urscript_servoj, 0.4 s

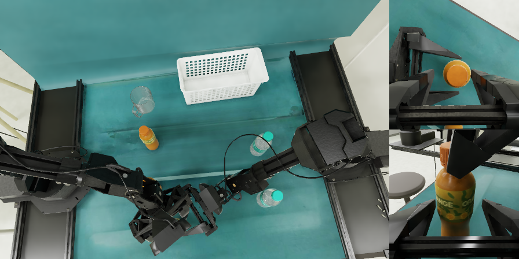R joints 13 35 22 -18 -54 10, -176 90 90, -45 89 -8, 89 45 0, 55. L joints -15 0 24 -30 46 60, -179 88 163, -45 -28 -85, -53 85 -1, 46. Camera -164 21 844, 34 -2 -94, -11 -99 -2
servoj([0.2263, 0.6162, 0.3820, -0.3190, -0.9423, 0.1674]) # right
rq_move(6) # right
servoj([-0.2547, -0.0086, 0.4133, -0.5209, 0.8077, 1.0508]) # left
rq_move(46) # left

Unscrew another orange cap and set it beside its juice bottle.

servoj([0.2316, 0.6253, 0.3718, -0.3240, -0.9351, 0.1727]) # right
rq_move(255) # right
servoj([-0.2626, -0.0050, 0.4210, -0.5206, 0.8077, 1.0513]) # left
rq_move(49) # left
